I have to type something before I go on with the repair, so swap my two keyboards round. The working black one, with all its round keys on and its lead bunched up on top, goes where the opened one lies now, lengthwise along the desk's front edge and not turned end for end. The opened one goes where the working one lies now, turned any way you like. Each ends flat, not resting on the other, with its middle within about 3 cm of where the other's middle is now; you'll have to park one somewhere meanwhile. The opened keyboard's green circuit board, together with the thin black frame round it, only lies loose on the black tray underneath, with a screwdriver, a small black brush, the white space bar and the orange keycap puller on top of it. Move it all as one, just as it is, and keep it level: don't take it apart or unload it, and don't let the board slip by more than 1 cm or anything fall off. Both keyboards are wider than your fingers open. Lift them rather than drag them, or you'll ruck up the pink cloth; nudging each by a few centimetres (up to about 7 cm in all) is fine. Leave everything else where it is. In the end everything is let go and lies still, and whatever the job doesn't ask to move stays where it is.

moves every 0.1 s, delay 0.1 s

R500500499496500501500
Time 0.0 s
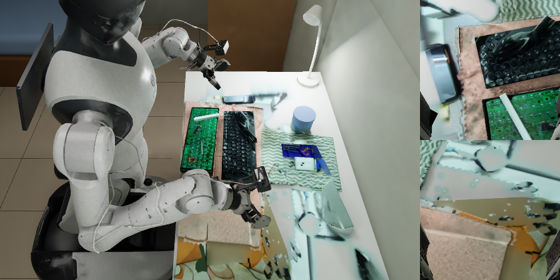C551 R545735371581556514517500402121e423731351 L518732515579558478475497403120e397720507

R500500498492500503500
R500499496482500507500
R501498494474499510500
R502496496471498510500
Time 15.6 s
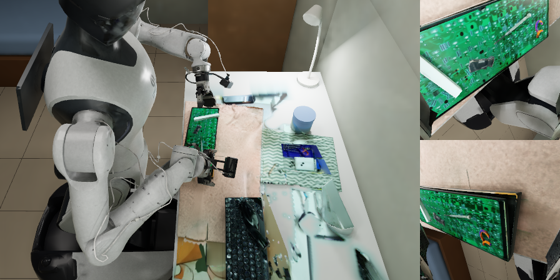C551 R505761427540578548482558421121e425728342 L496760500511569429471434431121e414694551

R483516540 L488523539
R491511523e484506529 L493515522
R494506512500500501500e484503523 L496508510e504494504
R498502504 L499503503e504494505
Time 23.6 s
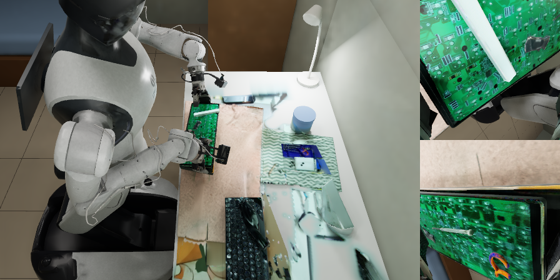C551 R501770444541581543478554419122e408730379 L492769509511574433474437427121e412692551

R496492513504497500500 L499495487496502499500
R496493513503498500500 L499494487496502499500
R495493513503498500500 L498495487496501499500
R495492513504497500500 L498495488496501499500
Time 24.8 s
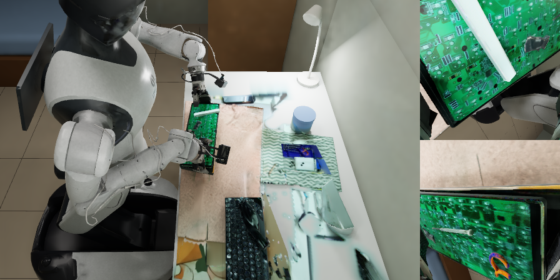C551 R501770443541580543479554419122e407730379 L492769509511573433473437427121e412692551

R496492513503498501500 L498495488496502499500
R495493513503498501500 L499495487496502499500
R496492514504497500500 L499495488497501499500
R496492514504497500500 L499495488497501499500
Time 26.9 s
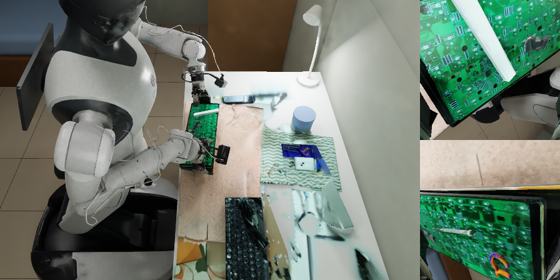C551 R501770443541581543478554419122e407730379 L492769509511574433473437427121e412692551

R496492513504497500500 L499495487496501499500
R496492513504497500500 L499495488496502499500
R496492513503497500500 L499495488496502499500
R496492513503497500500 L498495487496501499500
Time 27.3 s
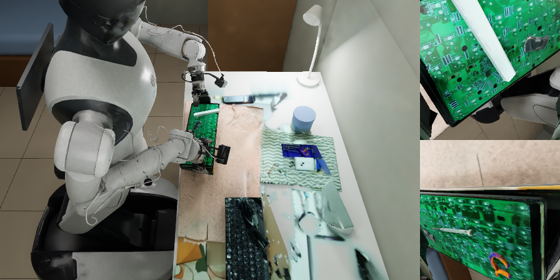C551 R501770444541580543478555419122e407730379 L492769509511574433473437427121e412692551

R496492513503498500500 L498495487496501500500
R496492513503498500500 L498495487496501500500
R496492513504497500500 L499494487496502499500
R495492514504497500500 L499495488496502499500
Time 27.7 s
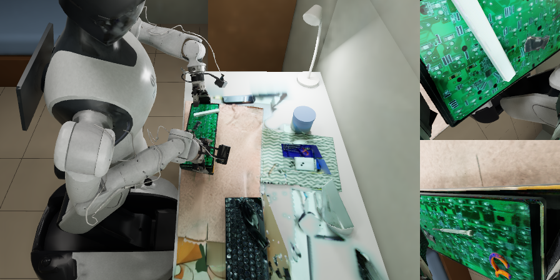C551 R501770443541581543478554419122e408730379 L492769509511574433474437427121e412692551

R495492513504497500500 L499495488496502499500
R495492513504497501500 L498495488496501499500
R496492513503497500500 L498495488496501499500
R497492513503498500500 L499494487496501499500
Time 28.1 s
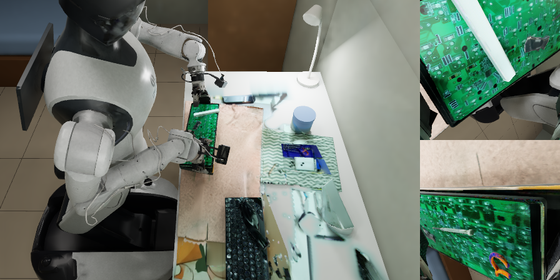C551 R500770444540580543478555419122e407730379 L492769509511573433474437427121e412692551

R497492513503498500500 L500494487496502499500
R497492513503497500500 L499494487496502499500
R496492513504497500500 L499494487496501499500
R496492513504497500500 L499495488496501499500
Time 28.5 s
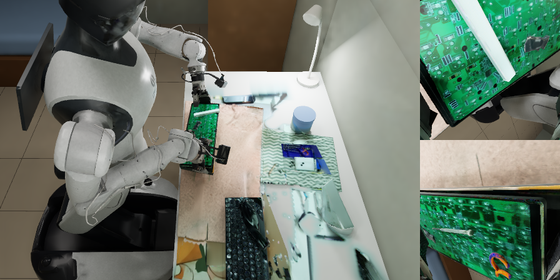C551 R501770443541581543478554419122e408730379 L492769509511574433474437427121e412692551

R496492513503497500500 L499495488496502499500
R497492513503497500500 L500494487496502499500
R498492513503497500500 L500494487496501499500
R504491511504497500500 L506494487496501499500
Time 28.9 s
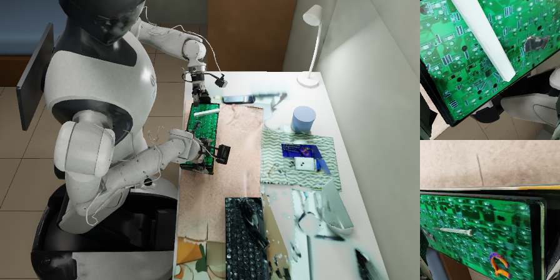C551 R501770444541580543478554419122e408730379 L492769509511574433473437427121e413692551

R509491510504497500500 L511493486496501499500
R520490508503497500500 L521492484496501499500
R528490508503497500500e525502517 L528493483496500499500
R538489506503497499500e532502518 L538492481496500498500
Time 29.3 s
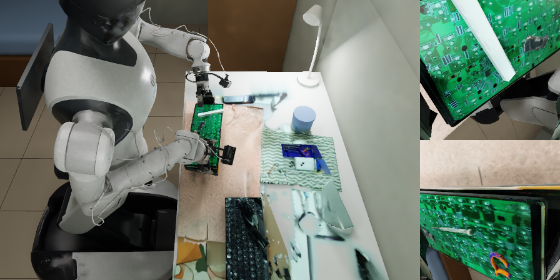C551 R507769443540581544479554419122e414732380 L498768508511574433474437427121e417695551

R542490505504497500500 L543493480497500499500
R545490505503497500500 L546493479497500499500
R546490505503497500500 L547493479496500498500
R543490507503497499500 L544494479496500498500e539508489
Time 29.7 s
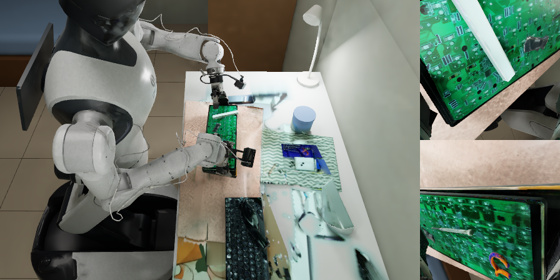C551 R525769440539581544480554418122e429732383 L515768505512574434476437426121e430701547

R539491507503497499500 L540494479496500498500e537504490
R528494509504497500500e533495495 L531497482496501499500
R521496510504497500500e526496493 L525499482496501499500
R511501510502496500500 L515503482496501498500
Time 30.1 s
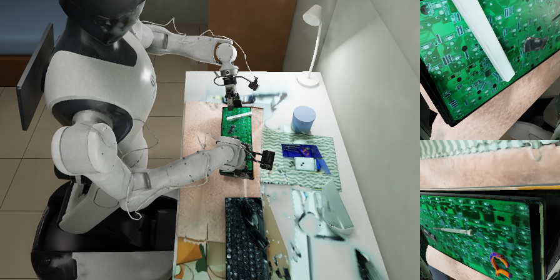C551 R540769437539580546481555419122e442731383 L529769503514574434477437426121e443704543

R504504512502497500500 L509505484496502498500
R499505513503498500500 L504507485497502499500e509499498
R497505514503497500500 L503507486497501499500e507498499
R495503516503497501500 L501505488497502499500
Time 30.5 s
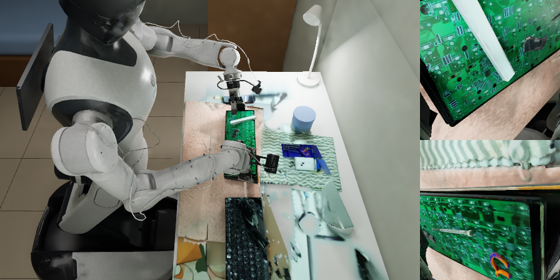C551 R543774436539580545482554418122e446730382 L532773502514573434477437426121e447704541

R496500515503497501500 L501503488496502499500
R497496514504498500500e502500498 L502499487496502498500
R497494514504498499500e502500497 L502497486497501498500
R496494513502497500500 L502496485497501499500
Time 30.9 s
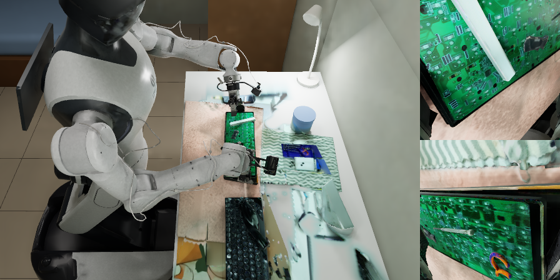C551 R543776437539580545481555419122e446730381 L532776502514573434477437426121e448704540

R496494514502497500500 L501495486496502499500
R496493514503497500500 L501494486496502499500
R496493513503497500500 L502495485496502499500
R496493513503497500500 L502495485497502498500
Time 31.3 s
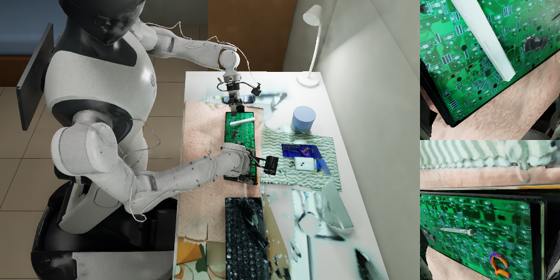C551 R543777437539580545481555419122e446730380 L532776502513574434477437426121e448704540

R496493513503497500500 L502495485497501498500e501499501
R496493513503497500500 L501494486496501499500
R496493514503497500500 L500494486496502499500
R496493514503498500500 L501494486496502498500
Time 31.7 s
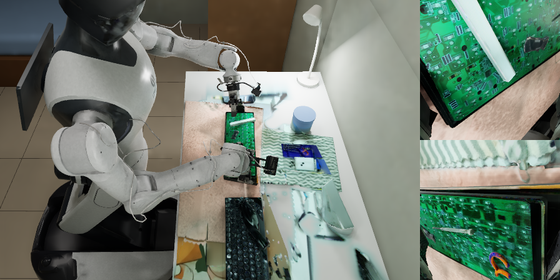C551 R543777437539580545482555418122e446730380 L532776502514574434477437426121e448704541

R496493514503498500500 L501494486496502498500
R497494512503497500500 L501495489497502499500
R497495510503497500500 L500496492497502499500
R497497504503498500500 L500497498496502499500
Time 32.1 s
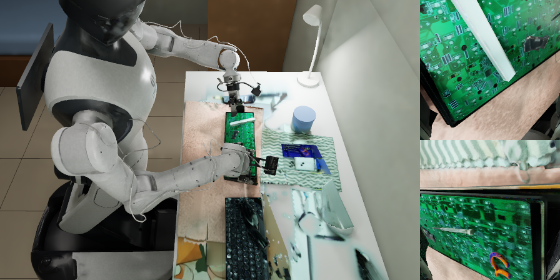C551 R543777437539580546482555419122e446730380 L532776502514573433477437426121e449704541

R498499499502498500500 L499499504497501499500
R498498496 L501499506
R499498493 L501499508
R500488494 L501486508
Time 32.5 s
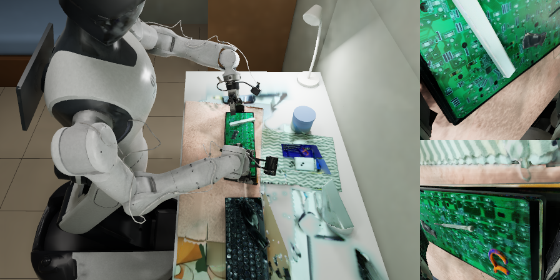C551 R543776436538579548484557419121e446731379 L531776503513571431475435428121e449703541

R499479496 L501474505
R501465494 L502461498
R501457491 L500453492e492478519
R503464479501498498500 L500461479e494482515
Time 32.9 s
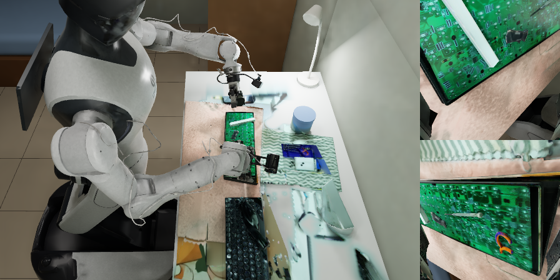C551 R542766433537580548483557420121e446731376 L532764504514571431476435428121e447700545

R502475468501497497500 L499476469
R501490451 L497489453
R500497444500498498500e496499455 L498496446499500499500
R499501438499498499500e494497449 L497499439
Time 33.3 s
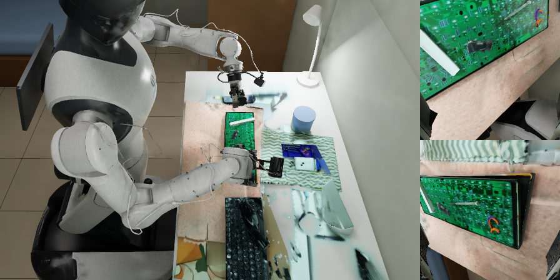C551 R542757416537577552488559420121e447731364 L532755487515571432476435427121e447698546

R500501435498498498500 L497499439
R499500437499498498500 L497498438
R498501437500498499500 L498497438
R499501438500498499500e492486455 L498497438498501499500
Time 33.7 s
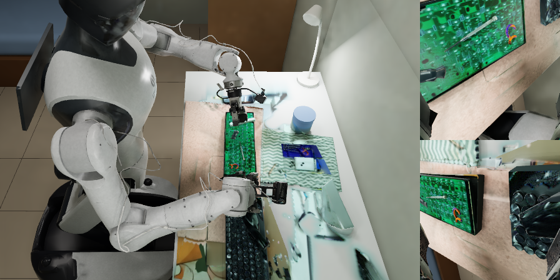C551 R542757394538577552493559419121e444729349 L531755466515571432477435427121e449704540

R499502437500499499500e493482453 L498497438e511522470
R498503434498498499500 L498498439e511522467
R498502437499498499500 L498496438
R499501437499499499500 L498497439499500499500
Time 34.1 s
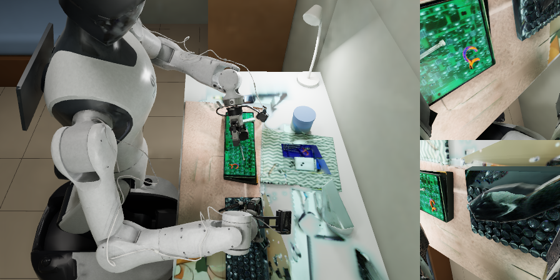C551 R541757369538575554497559419121e441723333 L530755442515571431476435428121e454711528

R499501437500499499500e497476465 L498497439
R499503438500498499500e499472464 L498500439
R497507434498498500500 L499502439498500499500
R498512440500498500500 L499509442e507511455
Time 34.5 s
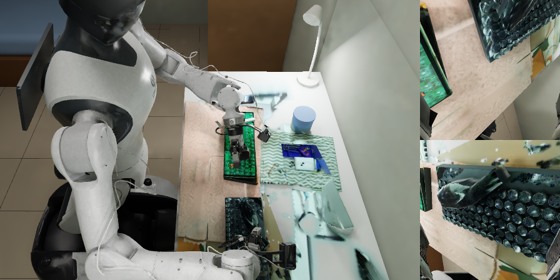C551 R541758344538574555502559419121e441714322 L530755417516570430476434428121e460716514

R500516442500499499500 L497516445e505509454
R500519454500499499500e513481487 L497518455
R500519465e514482489 L498519466
R498515478 L500513481
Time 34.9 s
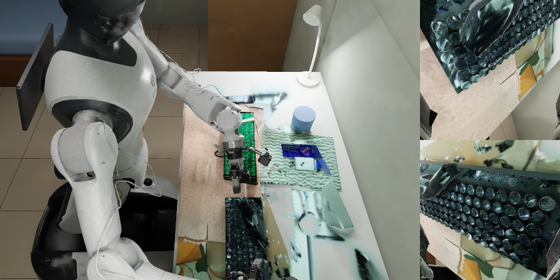C551 R540766321537574557506559419121e445708317 L529762396517569430476434429121e463719498

R500507491 L499507490
R500502498 L501502497
Re501496497
Re500496497
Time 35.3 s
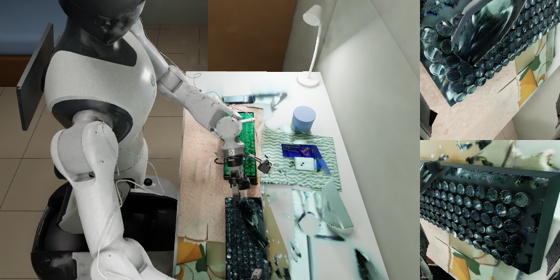C551 R540768319538574556505559420121e447706316 L529764393516569430476434429121e463719494

hold
hold
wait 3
R501501500 L501501499500499500500
R501503500 L502503498
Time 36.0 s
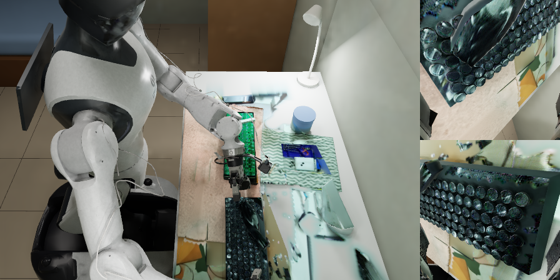C551 R540768319537574556505559419121e447706316 L529764393517569430476434429121e463719494

R501511501499500500500 L502510497502498501500
R501517501498501500500 L502516498503498502500
R500519502e503499500 L500517497
R499519502500501501500e504498500 L500517498
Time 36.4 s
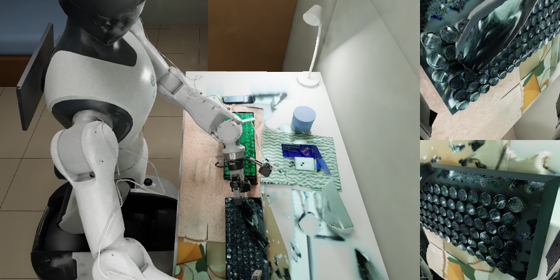C551 R541772319538574555505558419121e448706316 L530768392517571432478435427121e464719492

R498514502 L499512495
R500507506 L498508492
R501503508 L498503490
R500502508 L498500490
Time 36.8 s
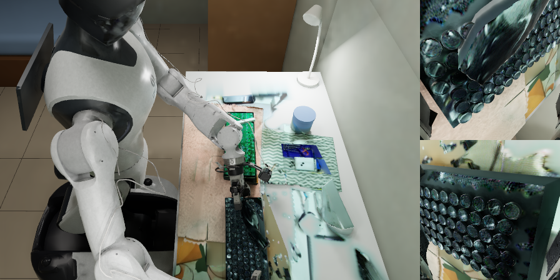C551 R541776321538575555503558418121e449706317 L530772390517571432479435427121e464719489

R500502508 L498497491
R501501509 L497496491
R501501511 L496494489
R502501513 L495492487
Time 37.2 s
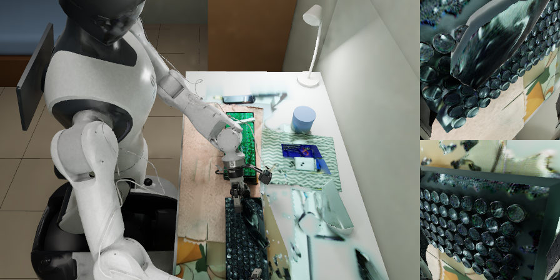C551 R541777322538576553502556417122e448706316 L530773388518573434480437425121e464718487

R503496512 L495487487
R504492512e500496497 L496483486
R504485512e497494494 L496475486497502500500
R504478511 L496468485497502499500
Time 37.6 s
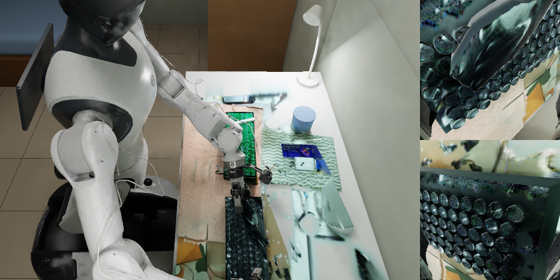C551 R541775322537577552501556417122e447706315 L530772388518574435481438424121e465718487

R503477511502498498500 L496466486496502499500
R502479512502498498500 L495468487496502499500
R502485513502498499500 L495475487496503499500
R502490512503498499500 L495481487496503499500
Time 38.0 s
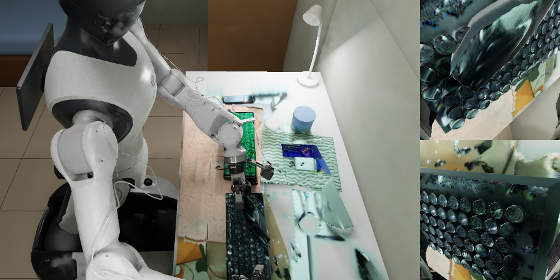C551 R542768322538577551501555416122e445703313 L530764388518574435482438424121e466718487

R502495513503498499500 L494486488496503499500e497501495
R503496513503498498500 L494487487496503499500e497502494
R503497512503498499500 L493488487496502500500
R502497512503498499500 L493488486496502500500
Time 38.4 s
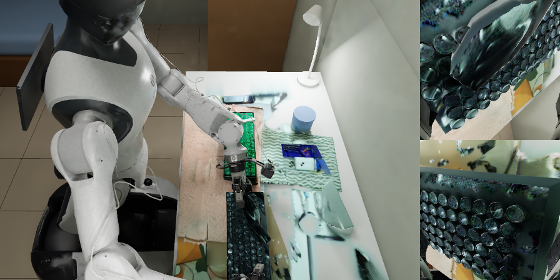C551 R542767322537577552501555417122e445703312 L531763388519574435481438424121e465718487

R503497512503499499500 L493488487497502500500
R503497512503499498500 L494489487497503499500
R503497512503498498500 L494489487496503499500
R502497512503498499500 L494489487496503500500
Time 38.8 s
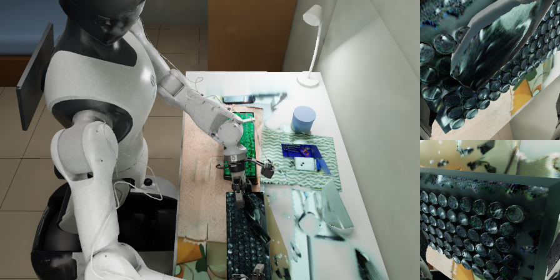C551 R542767322538577552501555417122e445703312 L531763388519574435481438424121e465718487

R502497512503498499500 L493489487497503500500
R502497513503498499500 L493489487497502500500
R503497512502498499500 L494489487497502499500
R503497512502499499500 L494489487496503499500
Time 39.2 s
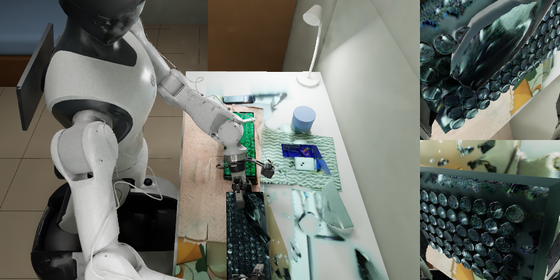C551 R542767322537577552501555417122e445703312 L531763388519574435482438424121e465718487

R503497512503499499500 L493489487496503500500
R502497512503498498500 L493489487496503500500
R502497513503498498500 L493489487496503500500
R502497513503498499500 L493489487497503500500
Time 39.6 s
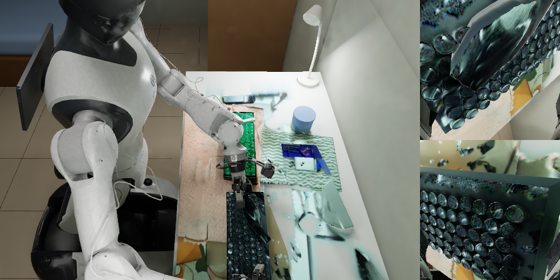C551 R542767322538577551501555417122e445702312 L531762388519574435481438424121e465718487

R503497513503498499500 L493489487497502500500
R503497513503498499500 L493490487496502500500
R503497512503498499500 L493490487496503499500
R503497512503498499500 L493489487496503499500
